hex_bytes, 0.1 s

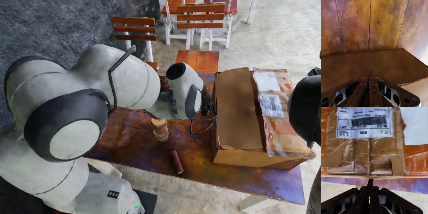R 498 735 427, -35 93 4, 14 2 99, 0. L 126 733 476, 40 90 18, 13 -25 96, 0. Camera 896, -12 82 56, 99 14 0

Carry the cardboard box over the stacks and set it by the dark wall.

82280180A8068057FDFFF7DE803806800800800FFF
